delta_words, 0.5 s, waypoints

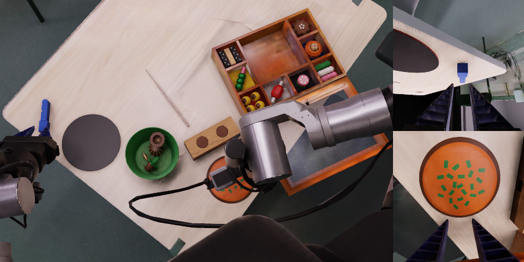R 133 1093 215, 0 100 1, -41 -1 91, 42. L -355 1057 295, 0 78 63, -100 -1 0, 29. Camera 1105, 0 96 27, 100 0 0

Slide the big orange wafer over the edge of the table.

R left 38 near 17 tipaway 0 close 2 L right 0 tipaway 0 close 1
